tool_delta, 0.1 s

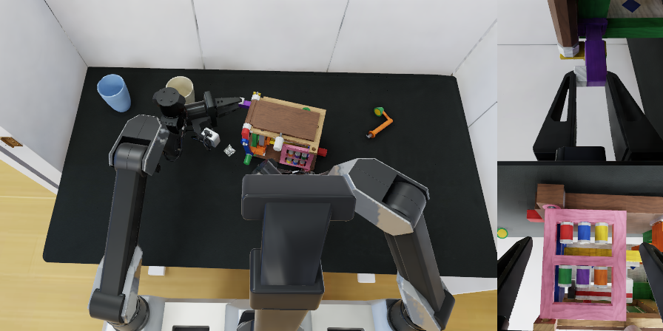R 111 891 362, 18 70 69, -97 0 25, 94. L -39 837 537, 96 0 26, 0 100 0, 26. Camera 968, -1 92 39, 100 1 0

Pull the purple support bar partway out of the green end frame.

R500500500500500500501 L483500476499498501474
